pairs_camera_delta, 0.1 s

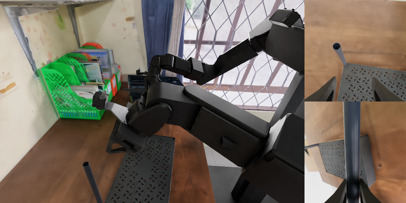R -25 -55 860, -34 94 -10, 33 21 92, 16. L -96 100 395, -66 58 47, 6 -58 81, 45. Camera 663, 0 -83 -55

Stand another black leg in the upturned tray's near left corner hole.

R: position x=-2 y=+30 z=-59 rotation rx=-9.9 ry=+6.5 rz=+1.9 grip=-16 | L: position x=+54 y=-17 z=+53 rotation rx=+3.4 ry=-0.5 rz=+12.5 grip=+1
